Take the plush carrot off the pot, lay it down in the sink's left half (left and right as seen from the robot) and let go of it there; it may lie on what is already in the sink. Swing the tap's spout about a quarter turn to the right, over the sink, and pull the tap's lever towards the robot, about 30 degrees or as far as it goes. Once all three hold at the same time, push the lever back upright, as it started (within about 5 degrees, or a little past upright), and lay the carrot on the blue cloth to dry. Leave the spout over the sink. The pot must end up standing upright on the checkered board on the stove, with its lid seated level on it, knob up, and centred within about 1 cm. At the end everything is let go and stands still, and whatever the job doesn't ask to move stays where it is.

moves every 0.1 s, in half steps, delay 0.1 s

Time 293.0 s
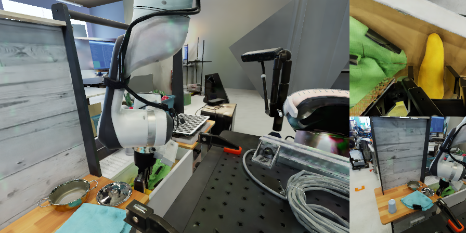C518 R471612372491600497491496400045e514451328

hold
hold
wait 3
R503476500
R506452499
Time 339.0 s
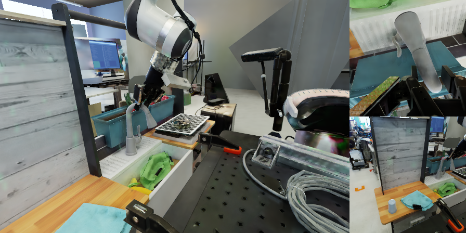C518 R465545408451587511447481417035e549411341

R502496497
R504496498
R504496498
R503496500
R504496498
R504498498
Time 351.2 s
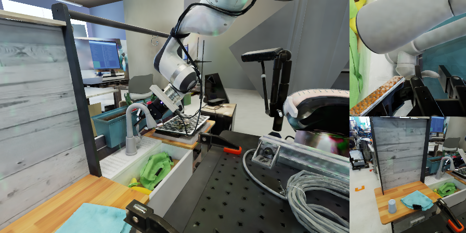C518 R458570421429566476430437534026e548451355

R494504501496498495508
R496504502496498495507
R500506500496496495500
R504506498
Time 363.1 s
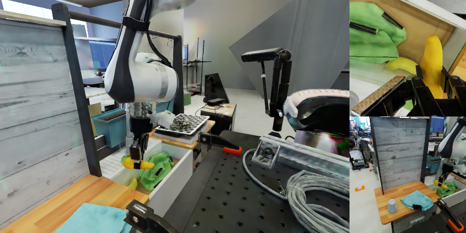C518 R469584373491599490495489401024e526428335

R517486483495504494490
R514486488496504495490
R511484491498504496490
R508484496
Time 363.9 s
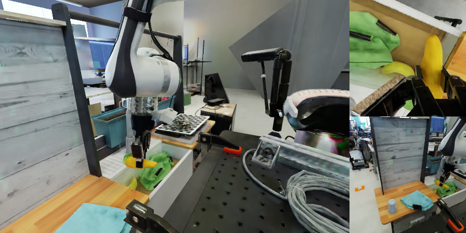C518 R472581370493599488493487401024e527424334

R499504502
R498504503
R496504502
R496504502
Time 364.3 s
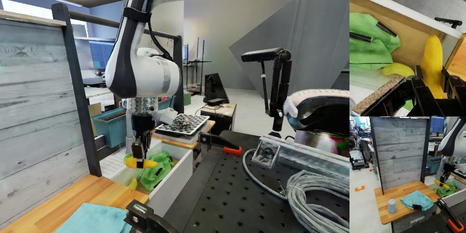C518 R472582370494599488493487401024e527424333

R496504502
R496504502
R498504503
R488496479500494500490
R479488458500490500490
R470480432500484500490
R469474413500480500490
R470466404500478500490
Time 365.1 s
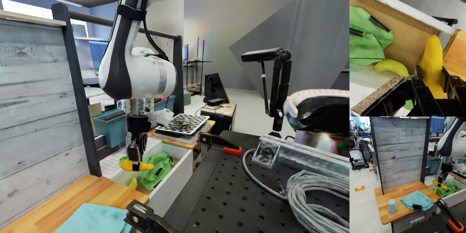C518 R469581364494599487497487401024e525423331

R481468427502484501490
R483470428502484501490
R484474427500484503490
R478478418500482503490
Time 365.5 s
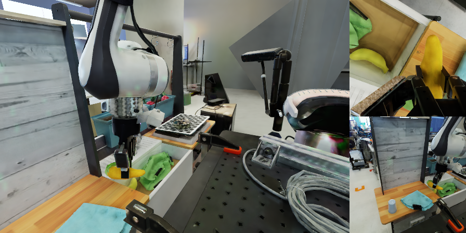C518 R464578352496599486506486401024e522420325

R483482431503484502490
R480486429503482502490
R479490423503480502490
R475494415503478502490
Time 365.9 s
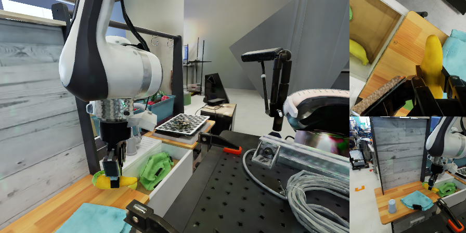C518 R461577341497599485513486402024e520418321

R480494432503484502490
R479502433503484502490
R480508439503484502490
R481512442502484504490
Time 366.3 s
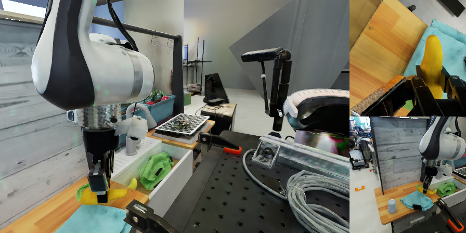C518 R457578330498599486521486403024e517418316

R483512455502488504490
R487524471500492503490
R492532484
R491538491
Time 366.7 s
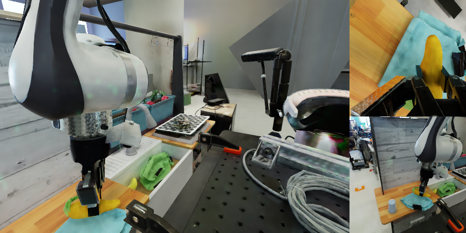C518 R456579323499599485526486405024e515419313

R486538495
R484536495
R481530496
R482528497
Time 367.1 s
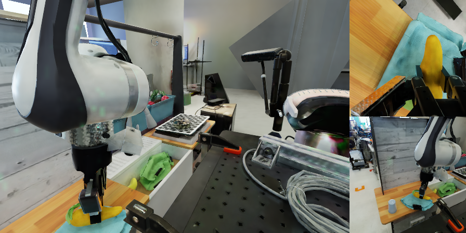C518 R456583322500599485527486405024e514422314

R482526497
R484524498
R484520498
R484518498
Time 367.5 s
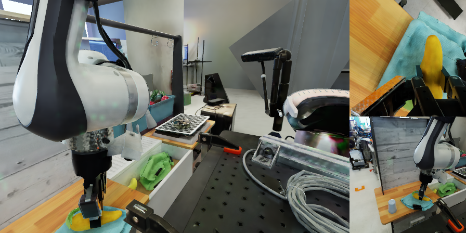C518 R456586322500599485527486405024e513424314

R486514499502498504527
R486512499502498504527
R486510499502498504527
R486508499502498504519
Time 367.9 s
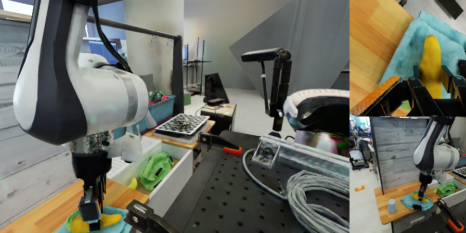C518 R456587322500599485527486405036e512425314

R487508501502498504510
R487508501
R490508500
R492508497
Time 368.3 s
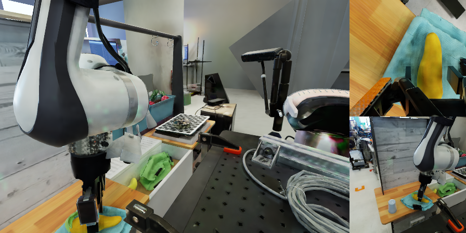C518 R455587322499599486527487405051e512426314

R494504498
hold
hold
hold
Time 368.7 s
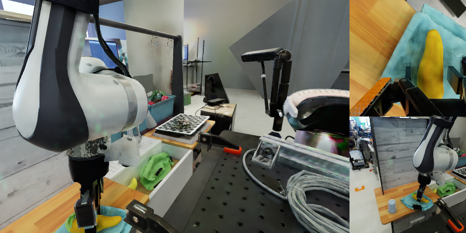C518 R454588322498599487528488405051e512427314

R503498502
R503498500
R504498498
R502498497
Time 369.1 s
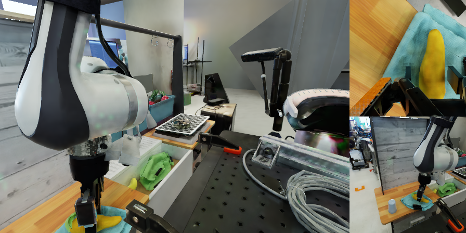C518 R454588322498599486527487405051e512427315

R504498498
R504498498
R504498498
R504498498
R504498498
R504498498
R503498500
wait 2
R502478504
R503460507
R506424509500500500534
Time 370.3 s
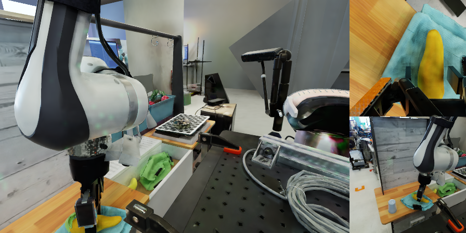C518 R454588322498599486527487405051e512426315

R511392513500500500534
R522368511498500499533
R530354507498500496523
R536358501498500496514
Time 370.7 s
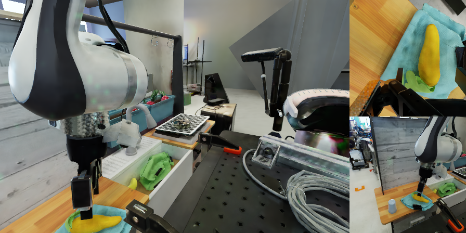C518 R453576324497599487528489405075e516417314

R538368498498500496505
R534408495
R526446494
R519474494
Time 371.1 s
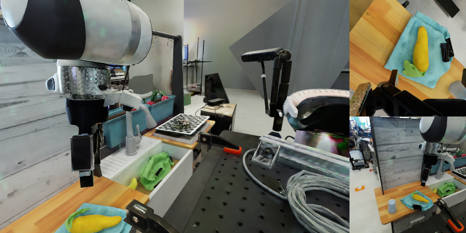C518 R456559325497599487528489405085e524404310

R512492494
R506496495
R502494497
R500492497
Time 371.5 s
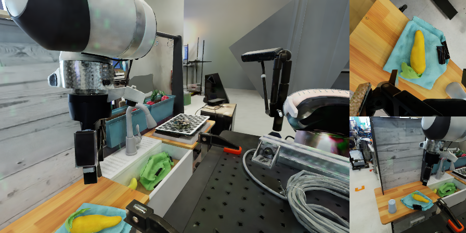C518 R458558325498599487528488405085e526402310

R498492499
R498494499
R498496499
hold
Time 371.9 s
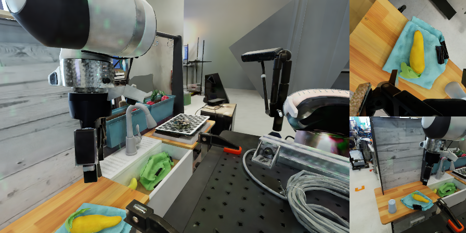C518 R458557325498599486528487405085e527402310

hold
hold
hold
hold
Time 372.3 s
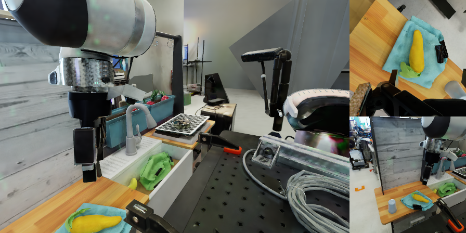C518 R458557324498599486527487405085e527402310

hold
hold
hold
hold
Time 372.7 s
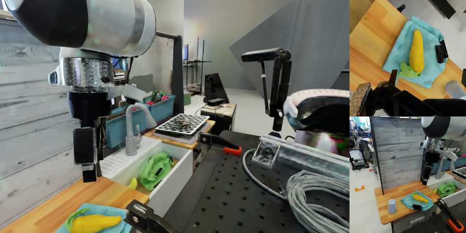C518 R458557324498599486527487405085e527402310

hold
hold
hold
hold
